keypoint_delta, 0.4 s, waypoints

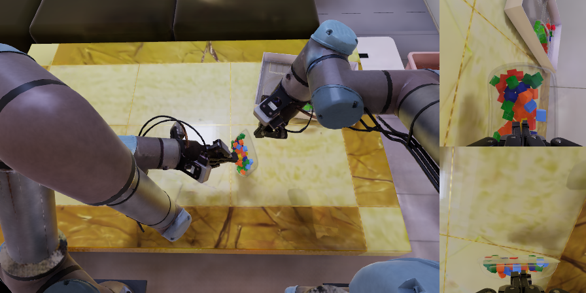R 76 676 413, -39 92 -8, 21 0 -98, 3. L 6 751 383, 84 50 19, 49 -86 11, 4. Camera 857, -4 87 49, 100 4 0

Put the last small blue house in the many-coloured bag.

R538543507498501502501500493 L500500500498504500502496501
